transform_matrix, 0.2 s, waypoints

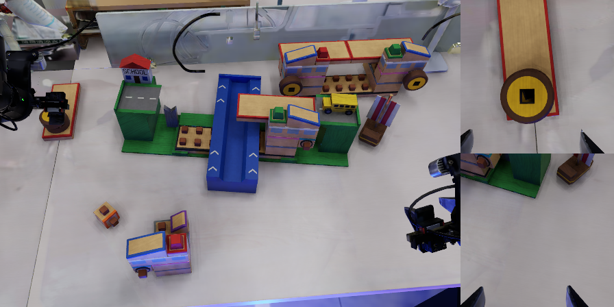R 259 -312 177, 68 19 -71, 26 -96 0, 54. L 511 364 95, 48 -1 -88, -3 -100 0, 77. Camera -2 0 710, 56 -2 -83, -2 -100 1
right matrix: 0.687 0.263 0.677 0.259 0.185 -0.965 0.187 -0.312 0.702 -0.003 -0.712 0.177; gripper: 0.054
left matrix: 0.877 -0.028 0.479 0.511 -0.025 -1.000 -0.012 0.364 0.480 -0.002 -0.878 0.095; gripper: 0.077

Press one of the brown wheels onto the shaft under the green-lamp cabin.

right matrix: 0.687 0.263 0.677 0.259 0.185 -0.965 0.186 -0.312 0.703 -0.002 -0.712 0.177; gripper: 0.055
left matrix: 0.867 -0.022 0.498 0.515 -0.023 -1.000 -0.004 0.366 0.498 -0.008 -0.867 0.098; gripper: 0.078
